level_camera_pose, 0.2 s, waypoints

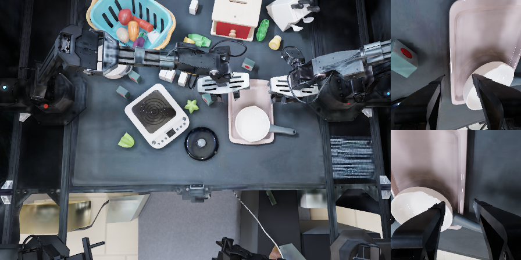R 261 968 268, -24 96 -11, 97 25 2, 33. L 103 965 274, 26 96 -11, 97 -26 3, 33. Camera 1036, 0 98 17, 100 0 0
R565742317476596489597525502033 L526741319526596489597474503033

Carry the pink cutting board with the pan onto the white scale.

R565744317476596489597525502032 L527739317528595489596472501032
